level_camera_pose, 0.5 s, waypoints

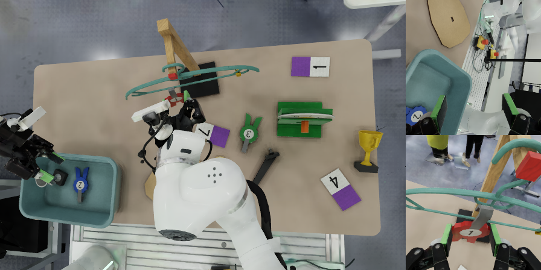R -192 635 129, -18 53 83, 95 -13 29, 58. L -522 623 -56, 60 57 -56, 31 -81 -50, 80. Camera 860, -19 98 6, 98 19 0
R452659282482553583595487529058 L369656236560557444531419450080

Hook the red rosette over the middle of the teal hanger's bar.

R455672286492550586595479521018 L367661234555567449548426453080
